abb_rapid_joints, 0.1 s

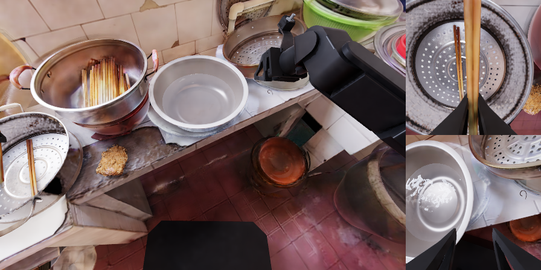R joints -46 35 52 -104 -62 -41 68, 612 -143 171, 45 31 -84, 22 -95 -23, 47. L joints 79 -89 -101 110 107 46 -48, 413 501 153, 15 6 -99, 48 -88 2, 10. Torso joints 60. Base. Camera 217 26 520, 50 0 -86, 1 -100 0
T_ROB_R: MoveAbsJ [-45.9,34.5,52.4,-103.6,-61.7,-41.3,67.8], vmax, fine, tool0;
T_ROB_R: g_MoveTo 46.8;
T_ROB_L: MoveAbsJ [78.9,-88.6,-101.5,109.8,107.5,46.5,-47.9], vmax, fine, tool0;
T_ROB_L: g_MoveTo 10.3;
Set_torso [60.0];
Set_base [0.0,0.0,0.0];

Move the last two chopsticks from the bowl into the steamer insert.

T_ROB_R: MoveAbsJ [-46.0,34.6,52.4,-103.6,-61.6,-41.3,67.8], vmax, fine, tool0;
T_ROB_R: g_MoveTo 48.3;
T_ROB_L: MoveAbsJ [76.4,-86.7,-103.3,107.1,110.3,44.5,-44.0], vmax, fine, tool0;
T_ROB_L: g_MoveTo 6.7;
